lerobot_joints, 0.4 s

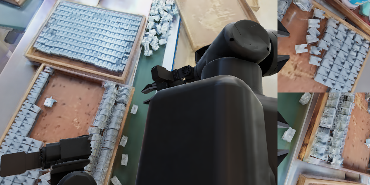R joints 79 -23 -21 -146 -19 18 10, 161 -283 100, 68 24 -69, 33 -94 0, 39. L joints -92 25 -116 -130 144 -48 88, 369 34 194, 38 14 -91, 42 -90 3, 34. Camera 124 32 830, 9 -41 -91, -98 -22 0
{"right_j1.pos": 79.2, "right_j2.pos": -22.6, "right_j3.pos": -20.9, "right_j4.pos": -145.7, "right_j5.pos": -18.6, "right_j6.pos": 17.6, "right_j7.pos": 10.2, "right_grip.pos": 37, "left_j1.pos": -91.7, "left_j2.pos": 24.7, "left_j3.pos": -116.0, "left_j4.pos": -129.9, "left_j5.pos": 143.6, "left_j6.pos": -47.6, "left_j7.pos": 87.8, "left_grip.pos": 32}

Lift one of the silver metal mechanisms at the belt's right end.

{"right_j1.pos": 78.3, "right_j2.pos": -22.7, "right_j3.pos": -19.2, "right_j4.pos": -145.8, "right_j5.pos": -18.1, "right_j6.pos": 18.8, "right_j7.pos": 9.0, "right_grip.pos": 36, "left_j1.pos": -94.5, "left_j2.pos": 20.9, "left_j3.pos": -118.2, "left_j4.pos": -129.0, "left_j5.pos": 149.0, "left_j6.pos": -52.4, "left_j7.pos": 85.0, "left_grip.pos": 32}
